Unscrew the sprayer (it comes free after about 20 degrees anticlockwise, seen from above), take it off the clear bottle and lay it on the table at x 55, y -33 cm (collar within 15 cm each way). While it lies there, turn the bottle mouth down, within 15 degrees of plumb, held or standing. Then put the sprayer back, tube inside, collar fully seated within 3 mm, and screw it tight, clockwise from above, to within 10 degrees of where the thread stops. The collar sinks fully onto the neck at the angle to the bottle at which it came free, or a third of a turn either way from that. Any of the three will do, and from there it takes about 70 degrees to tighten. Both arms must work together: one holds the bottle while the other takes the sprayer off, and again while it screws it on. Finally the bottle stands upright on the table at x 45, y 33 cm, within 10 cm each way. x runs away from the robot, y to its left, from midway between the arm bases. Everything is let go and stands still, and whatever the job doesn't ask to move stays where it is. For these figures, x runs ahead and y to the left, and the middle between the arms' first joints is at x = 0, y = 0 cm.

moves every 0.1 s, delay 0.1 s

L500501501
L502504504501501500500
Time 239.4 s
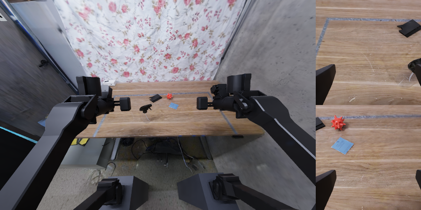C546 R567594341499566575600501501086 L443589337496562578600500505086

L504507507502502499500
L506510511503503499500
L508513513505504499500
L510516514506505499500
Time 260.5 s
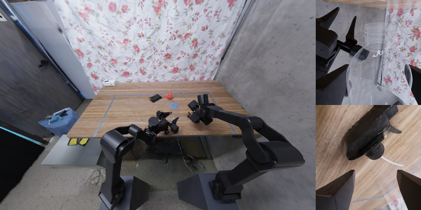C546 R575643362518578560437462568045 L527629346579501562438507579055

R501502501491485490500
R501501501492485491500
R501502502492485491500
R501502501492485491500
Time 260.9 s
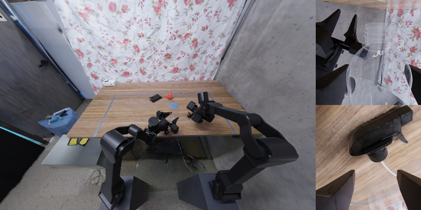C546 R575644363516583554420478557045 L527629346579501562439507579055

R500502501492485492500
R500503501492484492500
R501502501492484492500
R500502500493484492500
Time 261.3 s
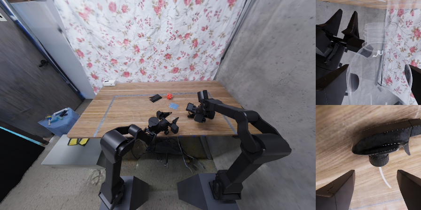C546 R575645363514587548408493539045 L527629346579501561439507579055

R500501500496491495500
R500501500498497498500
hold
hold
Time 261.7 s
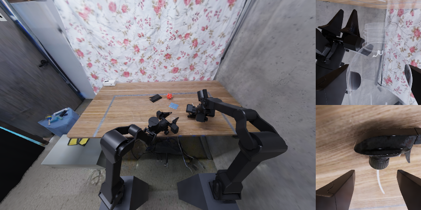C546 R575645363514588545404500529045 L527629346579501561439507579055

hold
hold
R500503503501499500500
R500506507
R500510507500498500500
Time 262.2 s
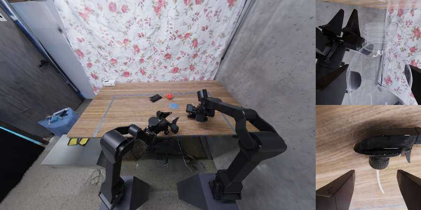C546 R575646364514588545404500528045 L527629346579501561439507579055

R500510507500498500500
R500509508500497500500
R500509507
R500508507 L500500500481500485490
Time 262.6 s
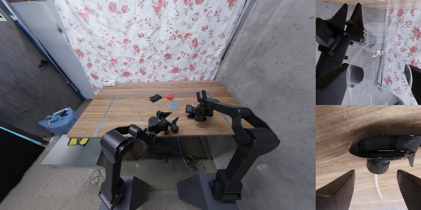C546 R575650367512588546403500526045 L527629346579501561439507579055

R501509506501499500500 L500500500464500472490
R501506504 L500500500472500477490
R501506503 L500500500475501480490
R500507503 L500500500472501478490
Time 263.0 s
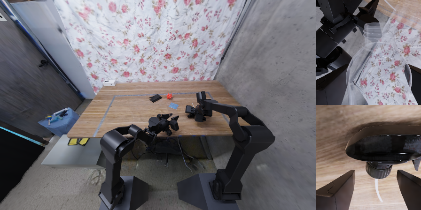C546 R576653369512588547403500525045 L527629346579500562446549569055

R501506504 L500500500470501476490
R500505504 L500500500473501479490
R501505504 L500500500475501480490
R500506503 L500500500476501480490
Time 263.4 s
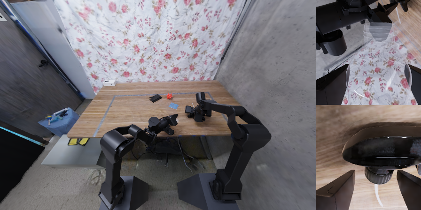C546 R576655370512588546403500524045 L527629346579500562467584542055

R501504503 L500500500479501483490
R501505502 L500500500481501486490
R500504502 L500500500482500486490
R500504502 L500500500482500486490
